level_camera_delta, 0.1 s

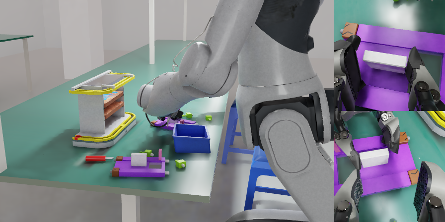R 45 362 1366, -66 43 -62, -72 -11 69, 56. L 23 413 1317, 22 48 85, 94 13 -32, 45. Camera 452, 0 29 96, 100 0 0

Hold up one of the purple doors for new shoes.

R500500500500500500502 L500500500500500500455
